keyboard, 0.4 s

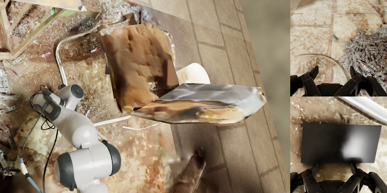R 587 1376 475, 1 100 0, 69 0 -73, 89. L -297 973 -88, -19 87 45, 93 2 37, 89. Camera 1376, 65 67 37, 71 -70 0

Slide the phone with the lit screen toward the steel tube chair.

R> d7 f1 w34 e13
